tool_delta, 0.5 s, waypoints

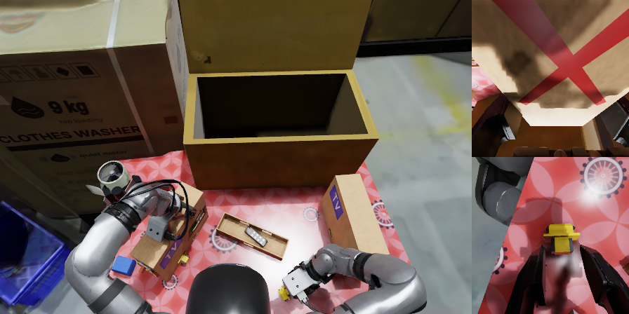R 151 872 136, -44 86 -26, -49 1 87, 38. L -153 741 323, 17 93 33, -88 0 47, 72. Camera 899, 0 83 55, 100 0 0

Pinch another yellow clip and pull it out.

R517520466490509507501 L500500500500500500459
